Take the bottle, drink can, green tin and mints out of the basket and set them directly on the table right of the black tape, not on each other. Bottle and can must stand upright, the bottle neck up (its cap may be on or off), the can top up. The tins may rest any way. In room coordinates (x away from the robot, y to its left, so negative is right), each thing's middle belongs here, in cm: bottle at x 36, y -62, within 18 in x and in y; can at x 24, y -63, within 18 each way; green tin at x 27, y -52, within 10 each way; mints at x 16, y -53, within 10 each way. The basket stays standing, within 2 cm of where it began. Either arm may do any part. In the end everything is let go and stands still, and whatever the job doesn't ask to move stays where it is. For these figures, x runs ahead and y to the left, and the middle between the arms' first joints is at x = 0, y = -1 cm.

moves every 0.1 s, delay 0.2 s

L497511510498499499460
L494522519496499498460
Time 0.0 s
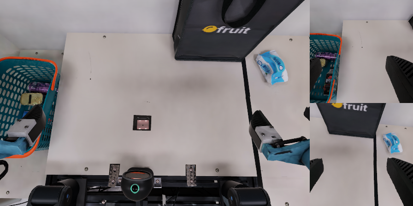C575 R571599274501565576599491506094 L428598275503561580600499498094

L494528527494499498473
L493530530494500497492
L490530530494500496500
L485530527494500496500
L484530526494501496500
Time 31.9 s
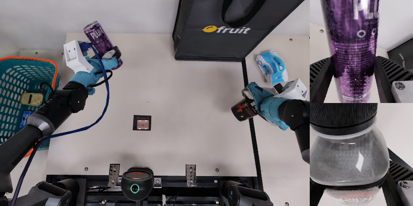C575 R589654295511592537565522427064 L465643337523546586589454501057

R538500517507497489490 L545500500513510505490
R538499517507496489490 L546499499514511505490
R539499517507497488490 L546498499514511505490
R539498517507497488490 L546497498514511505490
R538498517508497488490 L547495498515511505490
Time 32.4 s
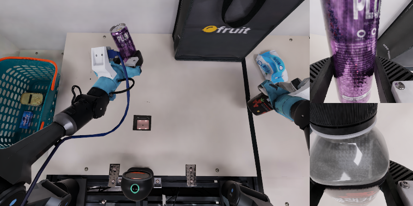C575 R604654300522586546568520430064 L484645336534538586590460482057

R538498517508497488490 L549494497516512504490
R539497517508497487490 L549493497516512504490
R538497517507497488490 L549493496516512503490
R538497517507498487490 L549494494516512503490
R539497517508498487490 L549495493516512503490
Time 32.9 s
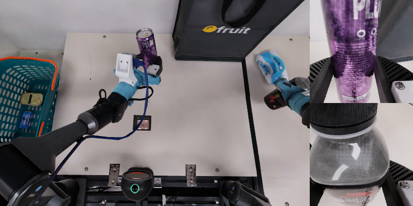C575 R620653305534577554572516433064 L501647334544529585588470464057

R539495519509499487490 L549495492516512502490
R540496518508498485490 L549496491516512502490
R539497519509499486490 L549497490517512501490
R538496519508499485490 L548498489517511501490
R536497519508499485490 L546499488516511501490
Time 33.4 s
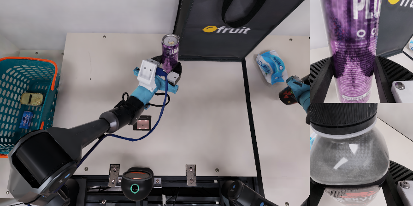C575 R635654310544567560574510434064 L519650332555520581583482448057

R535498518508500485490 L544500488515511501490
R533502517508501487490 L543503488515511500490
R529505516507501488490 L540505488514510499490
R522503513506500490490 L531503489512508499490
R515502509505500492490 L524503490510507498490
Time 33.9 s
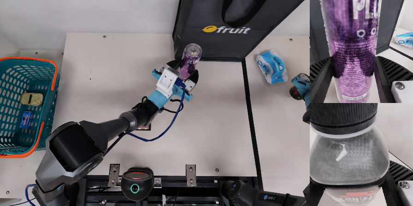C575 R648658315553555564576503435064 L536656329565512575576494435057

R512502507504500494490 L519502492509506497490
R509503506503500495490 L515500494508505497490
R506504505503500496490 L512500493507504497490
R504505504502500496490 L510500493505503497490
R503504504502500497490 L508499493505503496490
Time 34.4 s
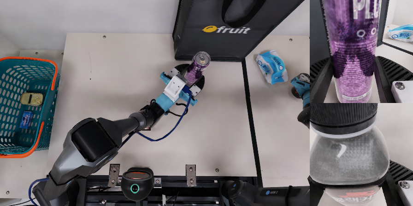C575 R652662317557550566575501434064 L542662327569509572572500431057

R502505502501500497490 L507499494505503496490
R501505502 L506496495505503496490
R501505502 L505496495504502496490
R500505502 L504496496504502496490
R499506502 L504498496504502496490
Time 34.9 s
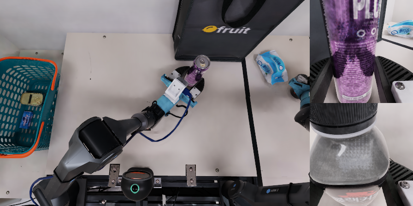C575 R653664318557548566575500434064 L543666327569508572572501430057

R499506502 L504498496503502496490
R499506501 L503498496503502497490
R498506501 L503498496503502498490
R498506501 L503498496502502498490
R498506501 L503498495502502498490
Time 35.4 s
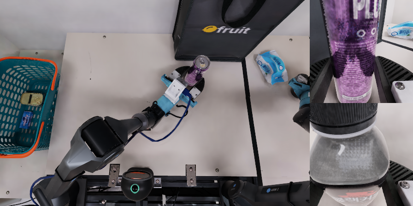C575 R654664318559546567575500434064 L543666327569506572572501430057

R498505501 L503498495502502498490
R498505500 L503498496502502498490
R498505499 L502498496
R498505500 L502498497
R498505500 L501498498
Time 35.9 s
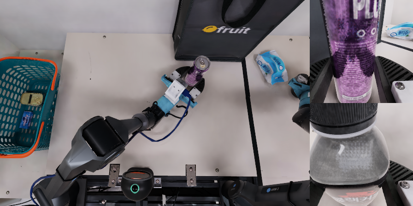C575 R654664318559545567575500434064 L544666327570504571571502430057

R498504499 L500498499
R499504499
R499504499
R499504499
R499504499
R499503499
R499503499
R499503499
R499503499
R499503499
R499503499
R499503499
R499503499
R499502500
R499502500
R499502500500499501529 L500499500500500500531
R499502500500499501529 L500499500500500500531
